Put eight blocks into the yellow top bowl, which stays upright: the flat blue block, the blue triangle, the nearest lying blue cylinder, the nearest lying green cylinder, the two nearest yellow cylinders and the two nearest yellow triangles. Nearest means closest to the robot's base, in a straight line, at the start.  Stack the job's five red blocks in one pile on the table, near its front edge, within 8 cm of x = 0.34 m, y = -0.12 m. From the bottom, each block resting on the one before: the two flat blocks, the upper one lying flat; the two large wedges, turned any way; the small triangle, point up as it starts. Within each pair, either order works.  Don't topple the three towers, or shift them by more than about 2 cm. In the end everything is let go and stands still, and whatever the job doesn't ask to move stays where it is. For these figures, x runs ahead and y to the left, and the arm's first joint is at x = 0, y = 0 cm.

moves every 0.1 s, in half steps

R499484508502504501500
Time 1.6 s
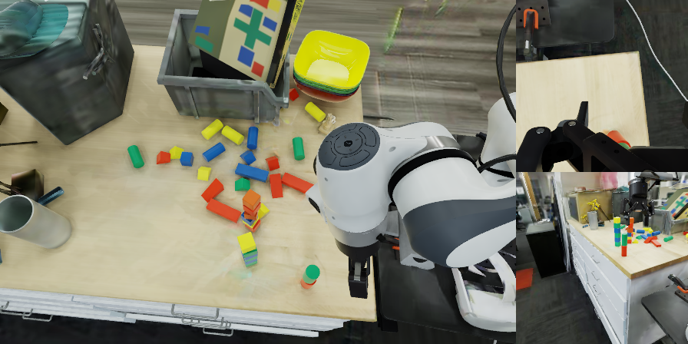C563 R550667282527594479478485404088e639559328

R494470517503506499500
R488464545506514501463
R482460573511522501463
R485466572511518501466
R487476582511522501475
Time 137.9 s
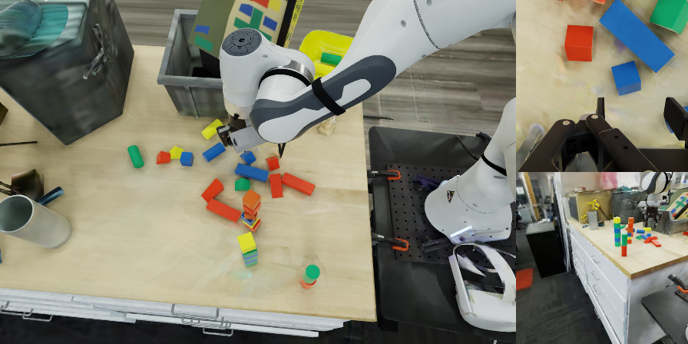C563 R491693368498600502407499463060e594570341

R498526495
R498534495
R495540496
R493542497
R492542499
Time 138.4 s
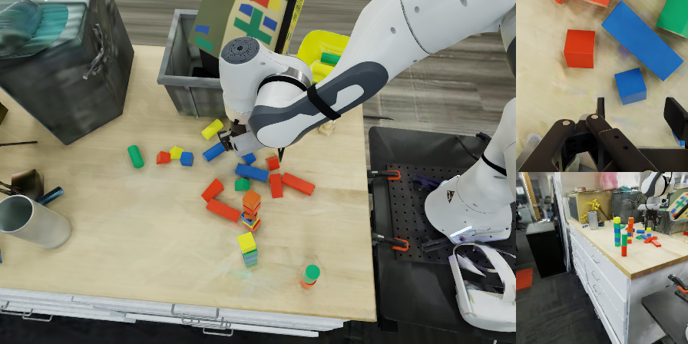C563 R492699367500600501407501463060e591571342

R492532499
R492530499
R492526499
R493524497
R493524497
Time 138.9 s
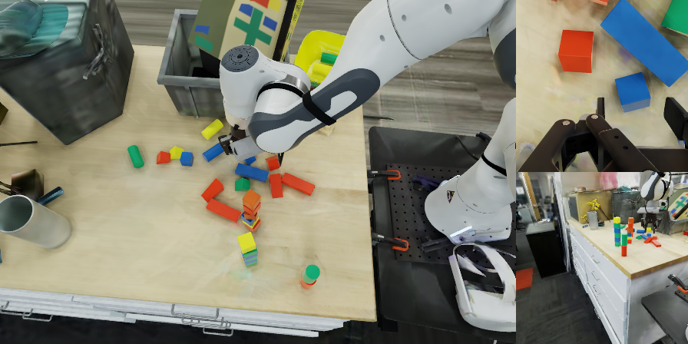C563 R492703367500600501407501463060e589573342

R493526497
R495522498
R495518498
R495516498
R495512498
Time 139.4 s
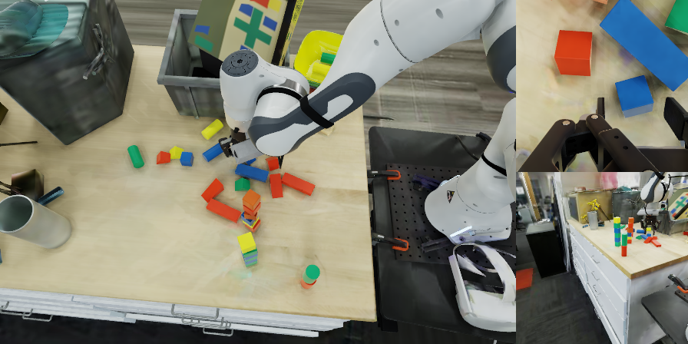C563 R492706367500600501407501463060e587574343

R495508498
R495506498
R495506498
R495506498
R495506498
R496506498
R496504498
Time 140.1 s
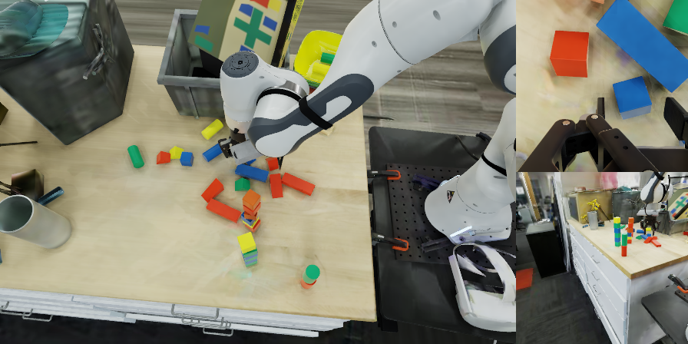C563 R491707367499600501407500463060e587574343

hold
R500500500500498500494
R500498500500498500494
R500498500500498500494
hold
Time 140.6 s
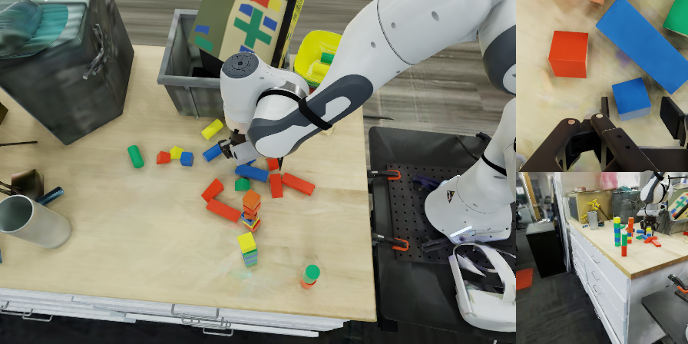C563 R491707367499600501407500462054e586574343

hold
hold
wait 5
R501498503500500500460
R501500503500500500460
R502500501500500500460
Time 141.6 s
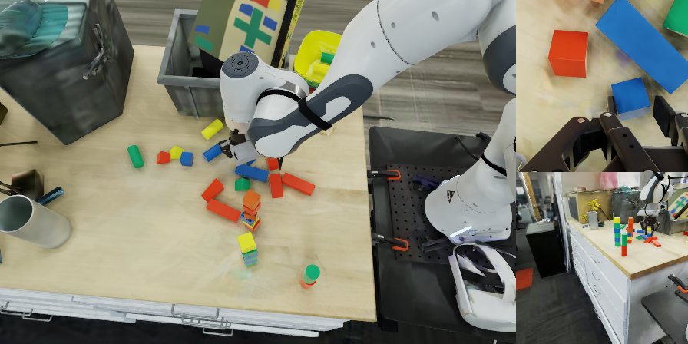C563 R491707367499600501408500462038e586574343

R502500501500500500460
R502500501500500500467
R504500502500500500470
R504500502500500500470
R504500502500500500470
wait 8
R503480503
R503462508
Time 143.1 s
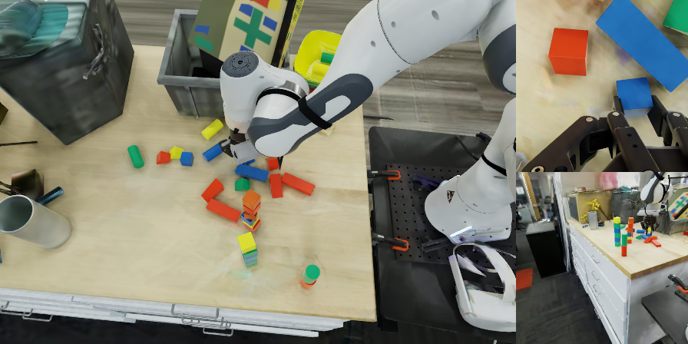C563 R491707367499600501408499462030e587574343

R512430517498496499490
R522402523498492499490
R550380534496484498490
R575370538494480499490
R607378544494474499490
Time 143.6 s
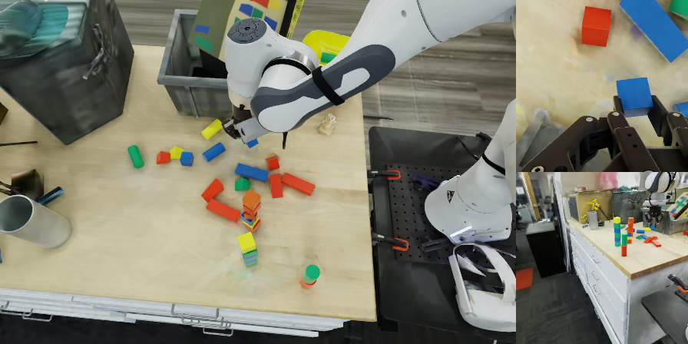C563 R494691374497600500411498454030e597569343

R631390544493470501490
R635414537493472501490
R628434528493474501490
R618448521493476501490
R588464509494482499490
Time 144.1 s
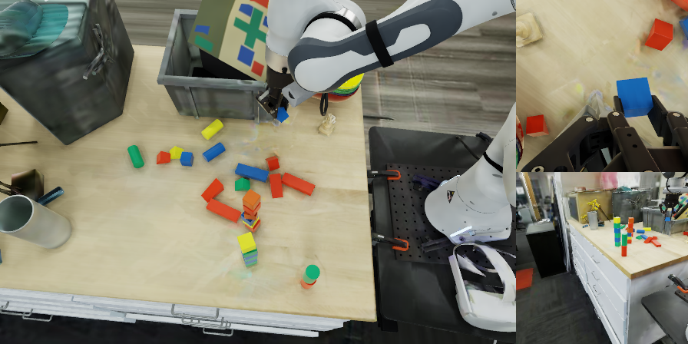C563 R514677383496600497421495439030e615561340

R584468514494482499490
R583468520493482501490
R591466528493480501490
R576470521495484502490
R576470526495484502490
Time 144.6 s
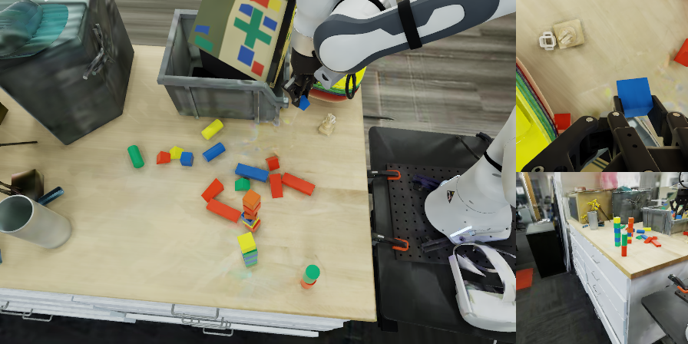C563 R527673389496600495428493431030e625559338

R576470530494482504490
R584472538492478503490
R571476532493484501490
R568478538493484501490
R563482544494482504490
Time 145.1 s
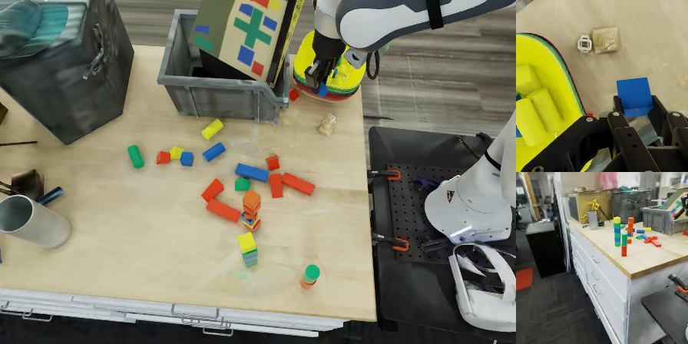C563 R538670396495600492436491424030e632559337

R567484555494478504490
R559488544495484502490
R556492552495484502490
R551496556495482502490
R553500568495480502490
